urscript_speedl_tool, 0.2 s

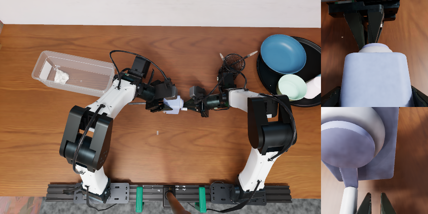R 110 856 303, -90 44 1, 7 11 99, 7. L 43 793 298, 75 65 -6, -6 -2 -100, 57. Camera 895, 1 94 33, 100 -1 0

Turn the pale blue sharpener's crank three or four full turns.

speedl(in_tool([0.000, -0.113, 0.000, 0.07, -0.04, 0.06]), a=5) # right
rq_move(236) # right
speedl(in_tool([0.000, 0.000, 0.000, 0.00, 0.00, 0.00]), a=5) # left
rq_move(211) # left
